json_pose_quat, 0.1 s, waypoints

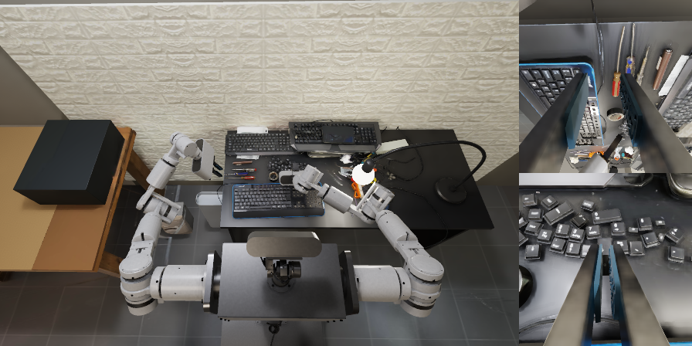R 595 -110 49, 68 0 -73, 2 -100 1, 5. L 539 253 138, 7 -38 -92, 100 -1 8, 26. Camera -113 38 1283, 49 2 -87, 1 -100 -2
{"right": {"position": [0.595, -0.110, 0.049], "rotation": [0.003, 0.930, 0.009, 0.367], "gripper": 0.005}, "left": {"position": [0.539, 0.253, 0.138], "rotation": [0.162, 0.701, 0.685, -0.111], "gripper": 0.026}}

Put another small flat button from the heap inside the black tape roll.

{"right": {"position": [0.584, -0.020, 0.045], "rotation": [-0.035, 0.934, 0.107, 0.339], "gripper": 0.001}, "left": {"position": [0.540, 0.254, 0.137], "rotation": [0.161, 0.701, 0.687, -0.109], "gripper": 0.025}}
